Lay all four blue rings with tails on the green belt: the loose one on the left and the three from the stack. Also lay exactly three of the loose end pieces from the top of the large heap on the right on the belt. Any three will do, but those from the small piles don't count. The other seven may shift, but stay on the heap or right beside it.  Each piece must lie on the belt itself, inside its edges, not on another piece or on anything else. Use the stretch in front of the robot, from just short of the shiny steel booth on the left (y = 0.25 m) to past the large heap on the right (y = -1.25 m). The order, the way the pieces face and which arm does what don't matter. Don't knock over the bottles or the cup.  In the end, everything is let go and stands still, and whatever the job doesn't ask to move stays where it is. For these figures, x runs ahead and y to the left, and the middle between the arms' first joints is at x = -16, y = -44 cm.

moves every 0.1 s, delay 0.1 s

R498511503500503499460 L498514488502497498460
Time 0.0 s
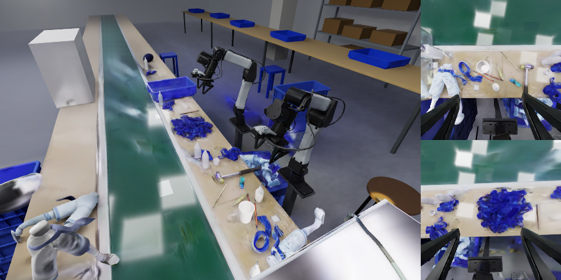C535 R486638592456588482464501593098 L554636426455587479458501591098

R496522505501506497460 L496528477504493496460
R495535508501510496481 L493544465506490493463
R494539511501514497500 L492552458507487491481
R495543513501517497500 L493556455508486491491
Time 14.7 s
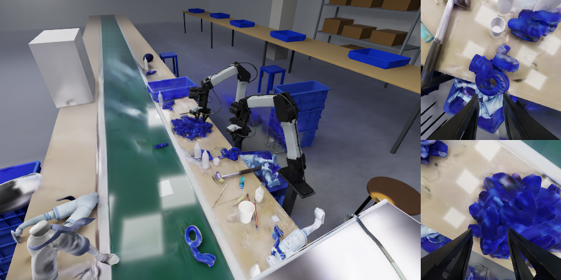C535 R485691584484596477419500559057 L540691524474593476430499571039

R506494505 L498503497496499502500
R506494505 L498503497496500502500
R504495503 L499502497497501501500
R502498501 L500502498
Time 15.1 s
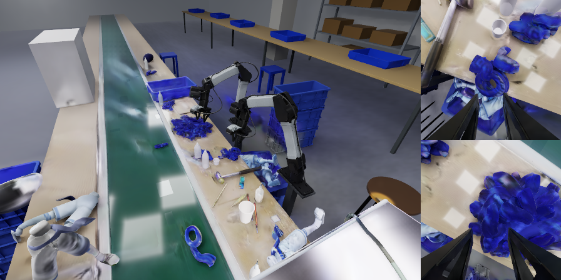C535 R486689585482596477419500559057 L540691524473593474429499570039

R502500501 L500501498
hold
hold
hold
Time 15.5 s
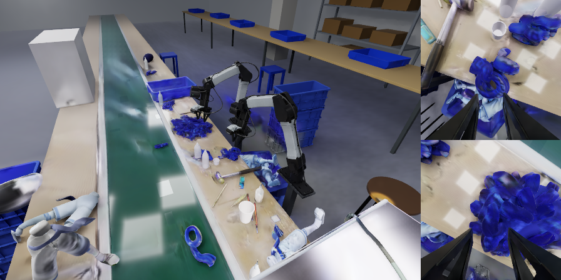C535 R486689586483596477420500559057 L539691523472592473429499570039

hold
hold
R501511501500504500500 L501510500499500500540
R502522502500509500500 L501519500499500500540
R502530503500509500500 L503528499499500499533
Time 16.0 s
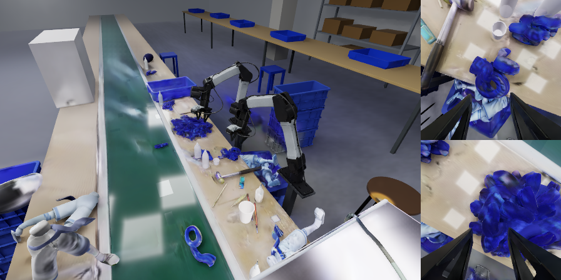C535 R487692586482595476421500561057 L539693524472592473429499571078

R502531503500509499500 L504533498499500499516
R500526503501506499500 L504531497499500499508
R499523503501505499500 L504529497
R499519502502503499500 L503522497
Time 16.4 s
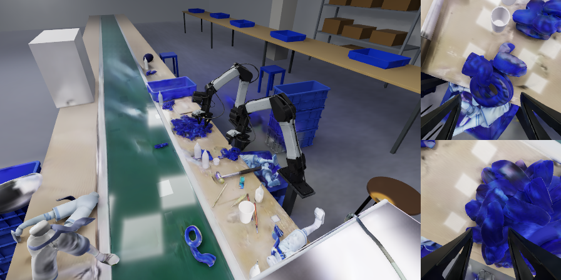C535 R487700586479595476424500565057 L539703524472592473429499571093

R500517503502503498500 L503518497
R499513503502503498500 L503512498
R498510502502503498500 L502509498
R498508502502503498500 L502507498
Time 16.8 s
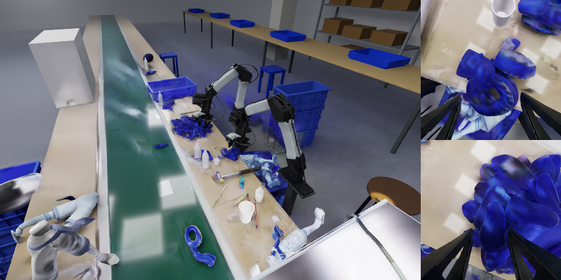C535 R488703586479595476424500565057 L539706524472592473429500571093

R498507502502502498500 L502506498
R498507502502502498500 L503505497
R498507502502502499500 L503505498
R497505502 L502505498
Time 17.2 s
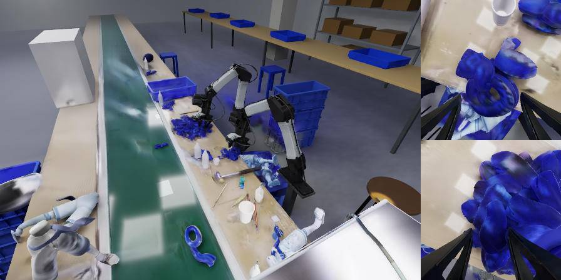C535 R487704586480595477425501566057 L540707523473592472429500571093

R499502502 L501503499
R500502501 L501502499
L501502499
hold
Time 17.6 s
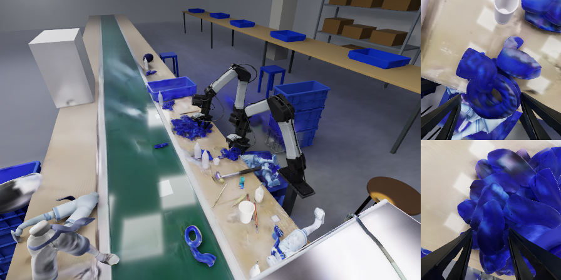C535 R487705587480596478426500567057 L540708523473592472429501571093

hold
hold
R500500499500500500460 L500500500500500500460
R500500500500500500460 L500500500500500500460
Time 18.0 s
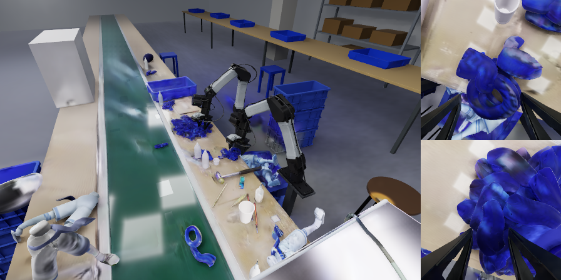C535 R487705587480596478426500567038 L540708523472592472429500571075

R500500500500500500462 L501500500500500499460
R500500500500500500462 L501500500500500499460
R500500500500500500462 L500500500500500500460
hold
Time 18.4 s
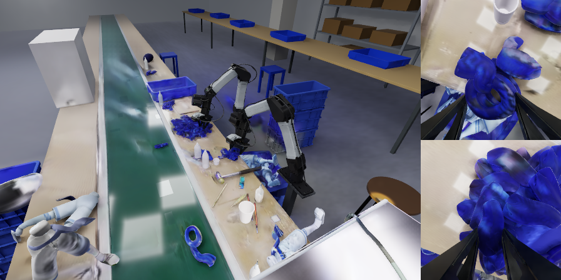C535 R487705587480596478426500567038 L540708523472592472429500571075

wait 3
R500491500 L500487500
R500482499 L500474500
R489470497500501501490 L492459493501502500490
R476459494499503503490 L480447492504504504490
R454464487499507506490 L466453477506509505490
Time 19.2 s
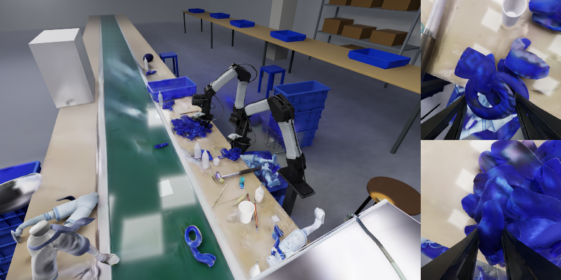C535 R487700587484597479427502568038 L541703520477592468431508572075

R445478483499510505490 L453462459506513506490
R444493481500513502490 L449476445504516505490
R443495482500514502490 L456487438499520502490
R440493481499514504490 L459491440498522500490
